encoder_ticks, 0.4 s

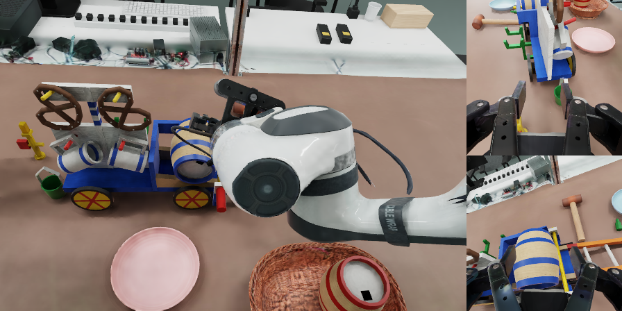R joints 112 32 -48 -100 -47 135 123, 369 117 293, 83 4 -55, -14 -95 -27, 74. L joints 26 28 10 -98 -42 75 148, 481 653 235, -15 -87 -48, -99 17 -1, 40. Camera -107 182 745, 65 -14 -75, -9 -99 10
3322,2410,1501,905,1517,3587,3442,74,2345,2366,2162,935,1565,2907,3731,40

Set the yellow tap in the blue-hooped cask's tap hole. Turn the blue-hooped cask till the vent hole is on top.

3360,2500,1499,961,1458,3517,3434,74,2392,2513,2151,1036,1497,2872,3750,40
